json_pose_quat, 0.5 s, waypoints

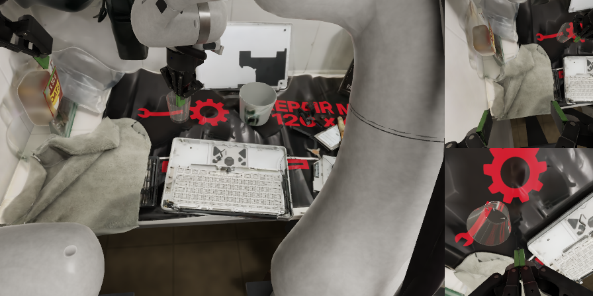R 531 10 120, -7 7 -100, -67 -74 -1, 1. L 345 269 371, 43 -1 -90, -2 -100 0, 87. Camera -125 -5 694, 64 -11 -76, -10 -99 6
{"right": {"position": [0.531, 0.010, 0.120], "rotation": [0.019, -0.932, 0.360, 0.042], "gripper": 0.001}, "left": {"position": [0.345, 0.269, 0.371], "rotation": [0.001, 0.976, -0.011, 0.219], "gripper": 0.087}}

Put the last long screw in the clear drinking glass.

{"right": {"position": [0.580, 0.015, 0.110], "rotation": [0.006, -0.983, 0.181, 0.024], "gripper": 0.000}}
